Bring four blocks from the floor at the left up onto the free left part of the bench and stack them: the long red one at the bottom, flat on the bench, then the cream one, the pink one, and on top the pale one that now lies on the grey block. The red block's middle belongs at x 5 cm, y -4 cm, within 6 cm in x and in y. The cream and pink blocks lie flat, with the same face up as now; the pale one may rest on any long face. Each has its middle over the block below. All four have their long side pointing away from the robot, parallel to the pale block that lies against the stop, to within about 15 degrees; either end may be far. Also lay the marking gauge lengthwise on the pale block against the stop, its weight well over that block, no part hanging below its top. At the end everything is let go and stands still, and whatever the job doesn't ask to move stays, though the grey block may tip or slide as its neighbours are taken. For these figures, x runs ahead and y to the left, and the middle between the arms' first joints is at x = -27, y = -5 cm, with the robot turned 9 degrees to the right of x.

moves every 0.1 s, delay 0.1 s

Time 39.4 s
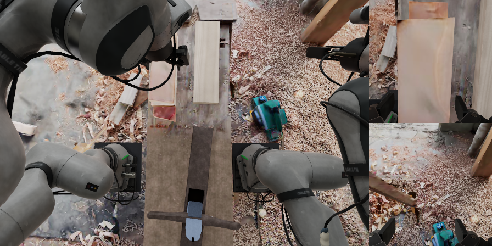C585 R604631316501587550600500497089e590587164 L486635302504600498600496495090e415560206

L499476499
L499468500
L491465503
L484467506
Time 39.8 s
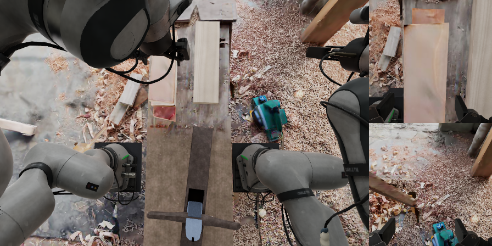C585 R604631316501587550600500497089e590587164 L486625302505600498600495495090e415560206

L471479511
L463488514
L449497518
L442500520500502500500
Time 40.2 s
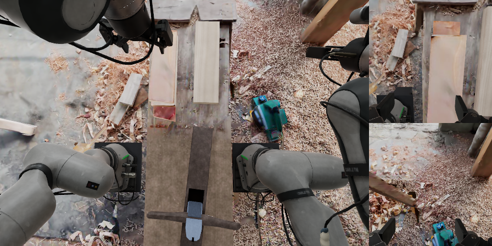C585 R604631316501587550600500497089e590587164 L474617306504600498600495496090e414560205

L439504521
L442507521500502501500
L448519520
L452529519501502501500
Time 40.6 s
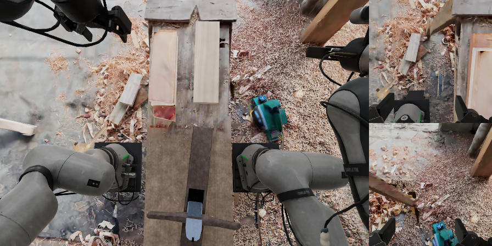C585 R604631316501587550600500497089e590587164 L449618314504600497600496493090e412560204

L459546517501503501500
L464554515501503501500
L474562512501503501500
L478564512501503501500
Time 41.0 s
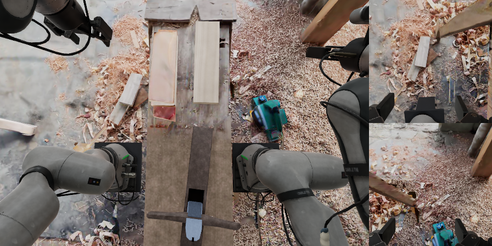C585 R604631316501587550600500497089e590587164 L433637320503600498599497490090e412560205

L484566509501503501500
L487567508501503501500
L491568506501503502500
L493568505501503502500
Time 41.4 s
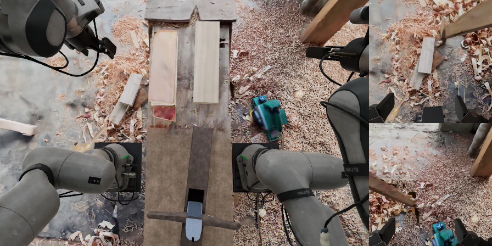C585 R604631316501587550600500497089e590587164 L426664323502600498599498486090e413559212

L495567505501503501500
L495567505501503501500
L495568504501503501500
L496569504501503501500
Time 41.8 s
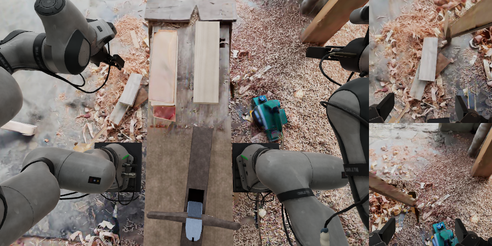C585 R604631316501587550600500497089e590587164 L424691324500600499598499482090e416557229

L496568504
L498568505501502500500
L499568505501503501500
L499568505
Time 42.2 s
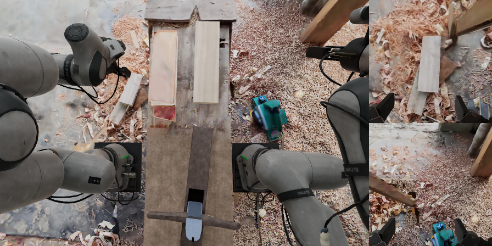C585 R604631316501587550600500497089e590587164 L422719324499600500598501479090e421563255

L499567504500502500500
L499566504
L499561503
L500556503
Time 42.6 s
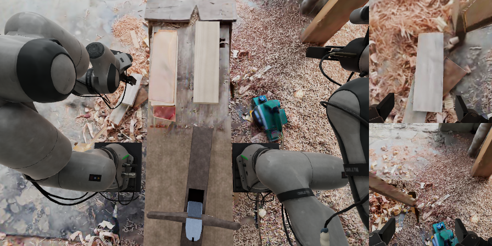C585 R604631316501587550600500497089e590587164 L421746325499600499597501477090e424578281

L501547503
L500541503
L500532502
L501526501
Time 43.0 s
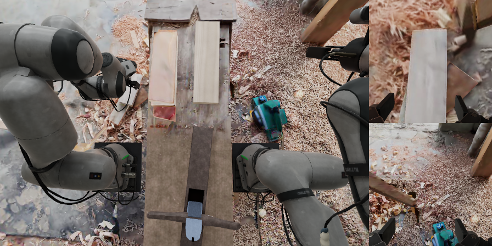C585 R604631316501587550600500497089e590587164 L421765325499600499597501477090e424595295

L501517501
L501512501
L500506500
L500503500
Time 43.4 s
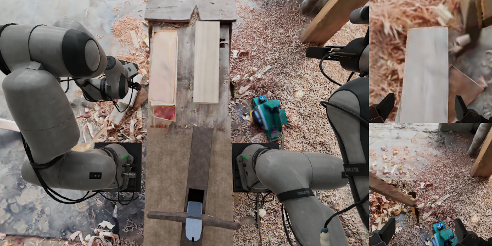C585 R604631316501587550600500497089e590587164 L422771326499600500597501477090e424601299

hold
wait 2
L500504500501501501500
L499507500
L499506500
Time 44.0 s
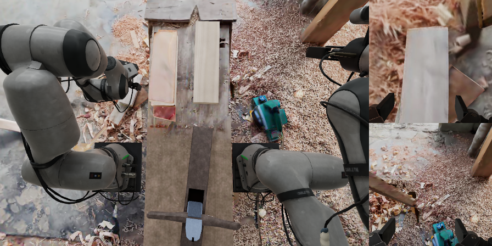C585 R604631316501587550600500497089e590587164 L422772326499600500597501476090e424602299

L499506501
L499505501500500501500
L499506500
L499507500
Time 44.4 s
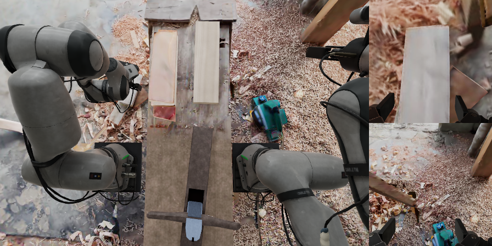C585 R604631316501587550600500497089e590587164 L421774326498600500597502476090e425604300

L499507501
L499506500
L500506501
L500506501
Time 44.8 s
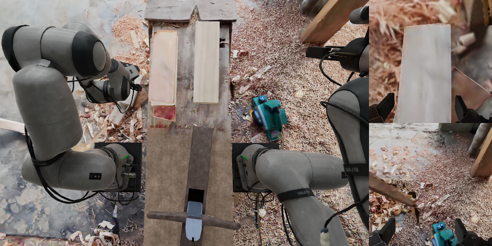C585 R604631316501587550600500497089e590587164 L421777326498600500597502476090e425607302

L500505500
L500505500
L500504500
L500503500500500501460
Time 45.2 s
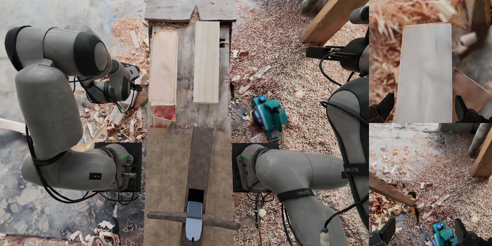C585 R604631316501587550600500497089e590587164 L421778326498600500597502476090e425608302

L500502500500500501460
L500500501500500501460
L500499501500500500460
L499500500500500500460
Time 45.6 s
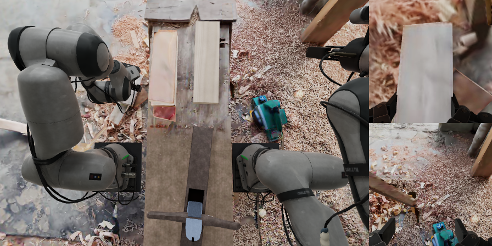C585 R604631316501587550600500497089e590587164 L421779326497600500597503476075e426609302

L499500500500500500460
L500500500500500500460
hold
L500494500
L500489500
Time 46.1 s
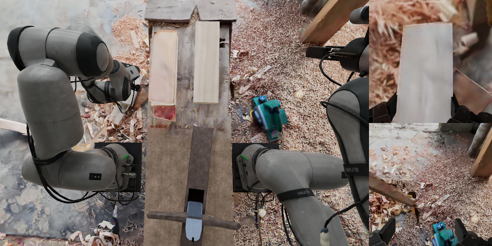C585 R604631316501587550600500497089e590587164 L421779326497600501597503476075e426608302

L500478499
L500471499
L500461498
L500455498
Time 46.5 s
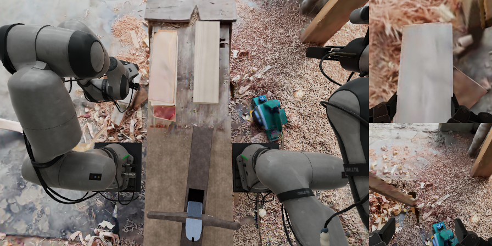C585 R604631316501587550600500497089e590587164 L421770326497600501597503476075e426600298

L501445498
L502439498501499500490
L502433497
L502431495501498499490
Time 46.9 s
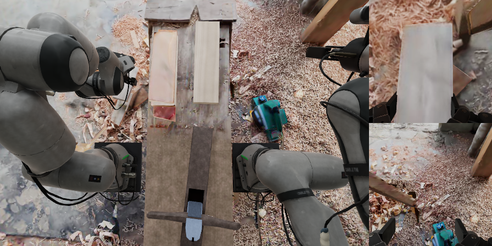C585 R604631316501587550600500497089e590587164 L422748327497600502597503476075e427581283

L503430495502497499490
L504430496502498499490
L504431494502498499490
L503431496502497499490
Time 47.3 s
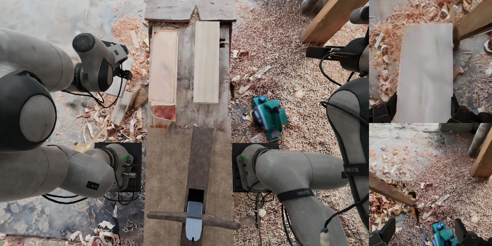C585 R604631316501587550600500497089e590587164 L423720325499600505598502479075e423563255

L502430496503497499490
L503432495502498499490
L504432496502498499490
L503432497503497499490
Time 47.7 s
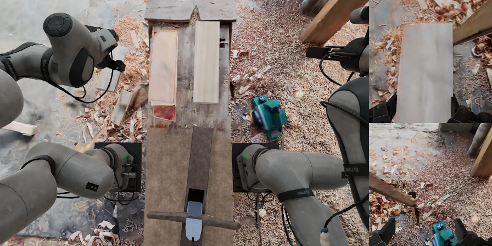C585 R604631316501587550600500497089e590587164 L425691324501600509599501483075e410558224

L504431498503497499490
L504432496503497499490
L507432496502497499490
L510432495502497498490
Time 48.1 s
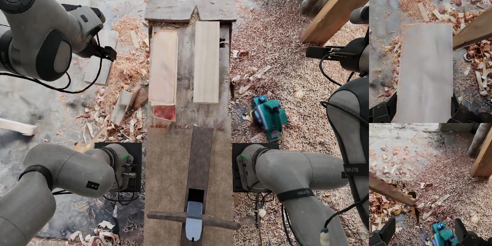C585 R604631316501587550600500497089e590587164 L426663324502599514599500487075e404562203

L514432494502498498490
L517433493503498498490
L525437489502498499490
L531440487502498499490
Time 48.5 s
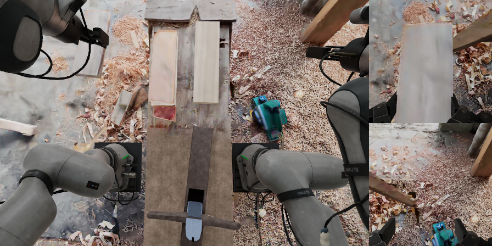C585 R604631316501587550600500497089e590587164 L432635321503598518600498491075e403566193

L541451485501498499490
L546459483502498498490
L553477480
L557485479501499499490
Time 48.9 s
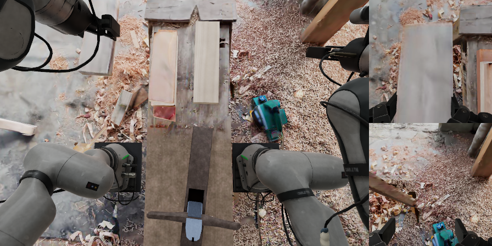C585 R604631316501587550600500497089e590587164 L449617316504598521600497494075e404566191

L557496478501498499490
L556498481
L550502484
L547504485
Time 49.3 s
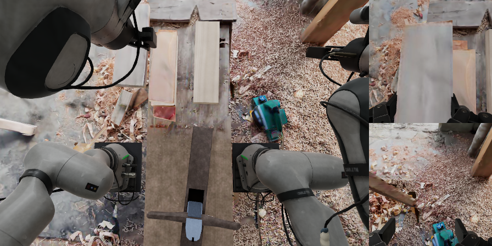C585 R604631316501587550600500497089e590587164 L471615307504597523600497495075e406566191

L537513489
L530520490
L518525495
L512525497
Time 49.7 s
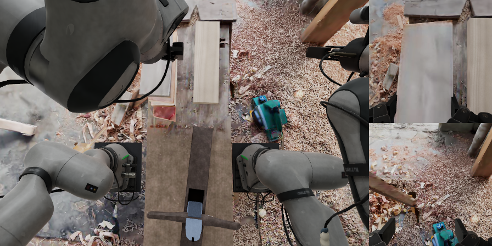C585 R604631316501587550600500497089e590587164 L485621303504597523600497495075e409564194

L506521499
L505517499
L503511499
L502507500
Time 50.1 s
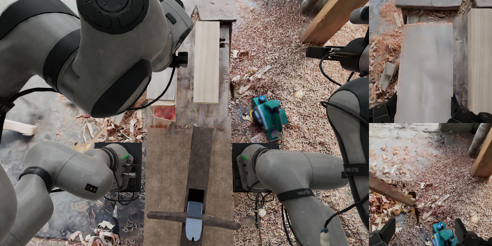C585 R604631316501587550600500497089e590587164 L487629302504597523600497495075e410564194

L502503500
L502502499
L502502499
L502502499
L502502499
L502502499
L502502499
L502502499
L502502499500500500515
L501502499500500500515
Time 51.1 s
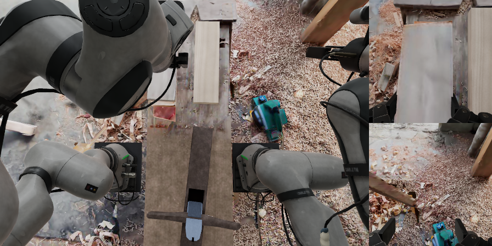C585 R604631316501587550600500497089e590587164 L487630302504597523600497495075e410564194

L501502499500500500515
L501500500500500500509
L500492500
L500486500
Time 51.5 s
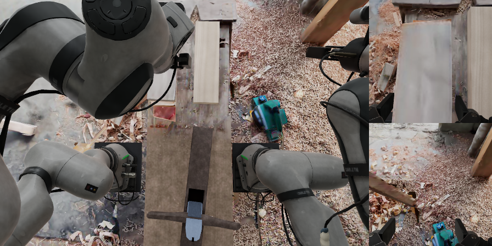C585 R604631316501587550600500497089e590587164 L488630302504597523600497495090e410564194

L499474501
L498465501
L491463507
L485467513
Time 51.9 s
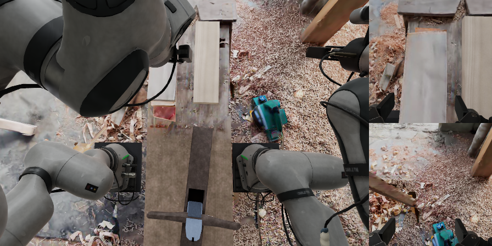C585 R604631316501587550600500497089e590587164 L487619302505597523600496496090e410564194

L475480526
L468489533
L458497542499496500500
L454499546499491499500
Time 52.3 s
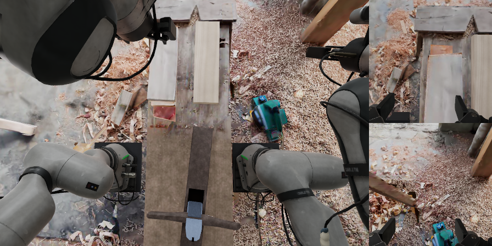C585 R604631316501587550600500497089e590587164 L476612313504597523600496497090e411563198

L451499549499487499500
L452499550500486499500
L450501548500484499500
L449503546499482498500
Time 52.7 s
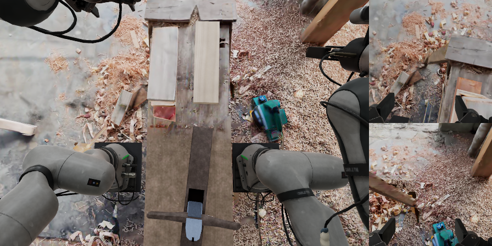C585 R604631316501587550600500497089e590587164 L456612332502597523598494517090e415560205

L446511537499480498500
L443516531499479498500
L443527514499478498500
L444533503499477498500
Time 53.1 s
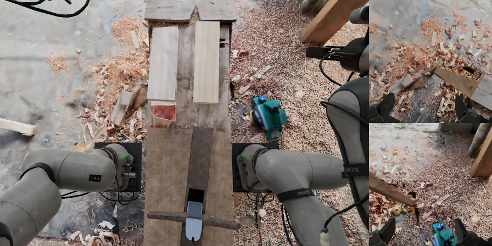C585 R604631316501587550600500497089e590587164 L433618346499598521588491546090e417558214

L449541488499475498500
L452543479499474498500
L457545469499474498500
L461546466500474498500
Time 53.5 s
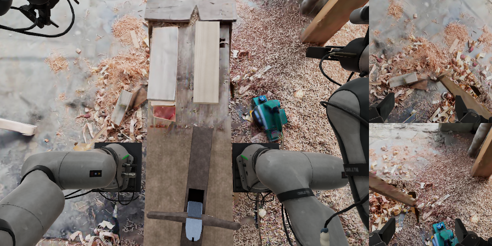C585 R604631316501587550600500497089e590587164 L412634341496598517564489576090e418559210

L467546462500473498500
L469546460499473498500
L471545458499473498500
L471545458499473498500
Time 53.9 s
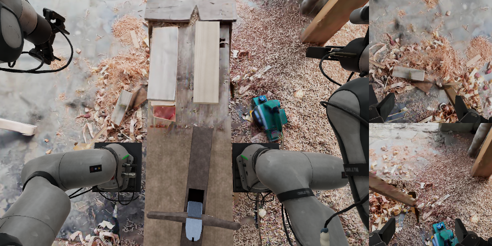C585 R604631316501587550600500497089e590587164 L399654325494599513528489595090e421561202

L472545457499473498500
L471545456499473498500
L471546457499474498500
L471546457499474498500
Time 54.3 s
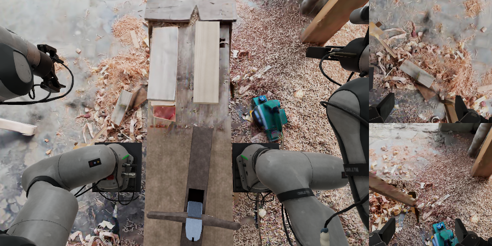C585 R604631316501587550600500497089e590587164 L387673307494599508487491599090e427563197

L471546457499475498500
L471546457499476498500
L471547458499478498500
L470547458499479499500
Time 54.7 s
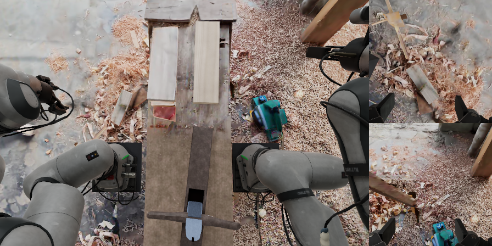C585 R604631316501587550600500497089e590587164 L376692289496600504451494587090e430562200

L470547458499480499500
L470548458500481499500e421505486
L472555455501480500500e430501518
L467571443500478499500e432496574
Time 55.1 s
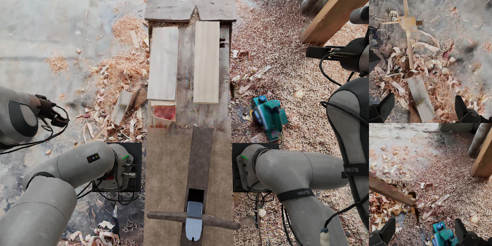C585 R604631316501587550600500497089e590587164 L367705277498600502433497574090e416560208

L471562457499483499500e449494595
L476542474498489501500e471497592
L482518492499497502500
L496506503501499499500
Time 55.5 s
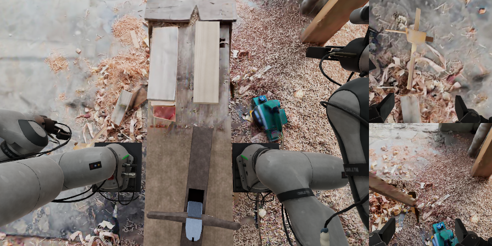C585 R604631316501587550600500497089e590587164 L358724263498600500420499560090e400559232

L495507494
L501514487500499500500
L496537482500495500500
L494556479500495499500e395548516
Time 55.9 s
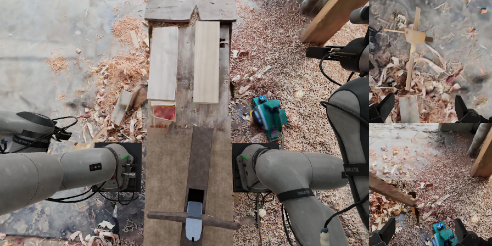C585 R604631316501587550600500497089e590587164 L356726262498600500419498559090e400561243

L496576478501496498500e353573484
L505587486502497496500e338590463
L511594497505497495500e335603446
L515591511508496495500e348605436
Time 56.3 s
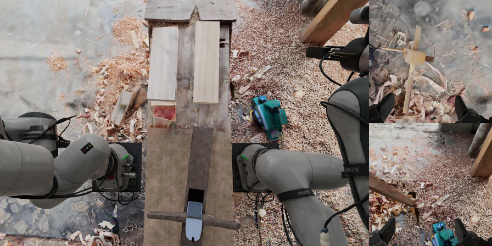C585 R604631316501587550600500497089e590587164 L350736251495600492419500559090e385569251

L515584522511495495500e368603431
L513566529512495496500e400587435
L506546529511495498500e434566447
L500522518506497500500e470536470
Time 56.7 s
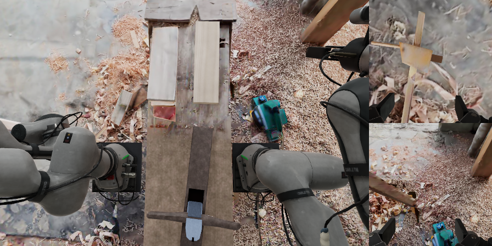C585 R604631316501587550600500497089e590587164 L354758252500600497418501557090e355590242

L499502505
L501495504
L501498503
hold
